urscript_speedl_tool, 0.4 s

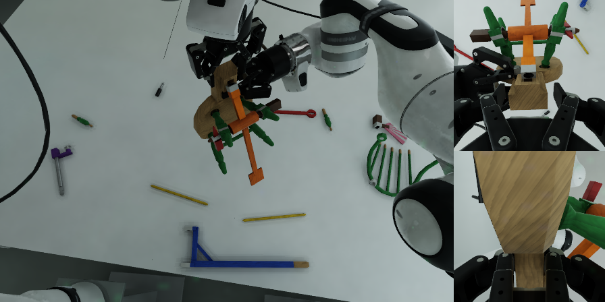R -4 428 372, -85 1 -53, 53 -1 -85, 27. L 2 373 359, -1 100 7, -87 3 -49, 69. Camera 756, 1 89 45, 100 -1 0

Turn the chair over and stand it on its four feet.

speedl(in_tool([-0.002, 0.000, 0.001, 0.00, 0.00, 0.00]), a=5) # right
rq_move(254) # right
speedl(in_tool([0.000, 0.000, 0.002, 0.00, 0.00, 0.00]), a=5) # left
rq_move(55) # left
